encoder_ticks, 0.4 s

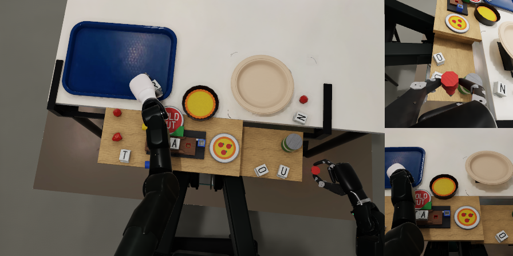R joints 1 -51 -8 -12 -1 0 29, 371 -328 119, 18 71 -68, 96 2 27, 25, tips 0 102 182, 1 142 180, -8 100 123, -30 101 120, -51 110 120. L joints -58 -4 43 46 114 15 -24, 640 234 26, 37 -33 -87, 73 68 6, 56, tips 13 99 186, 12 167 185, 14 106 127, 37 110 123, 59 116 121. Camera 226 54 1233, 22 2 -98, 9 -100 0
2059,1471,1956,1917,2032,2047,2381,25,0,102,182,1,142,180,-8,100,123,-30,101,120,-51,110,120,1391,1999,2537,2572,3343,2218,1779,56,13,99,186,12,167,185,14,106,127,37,110,123,59,116,121

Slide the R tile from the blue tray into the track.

2059,1471,1956,1917,2032,2047,2381,9,0,101,182,1,141,180,-8,100,123,-30,101,120,-51,110,120,1377,1998,2591,2577,3383,2201,1793,23,12,103,185,12,155,185,14,106,127,37,110,123,59,116,121
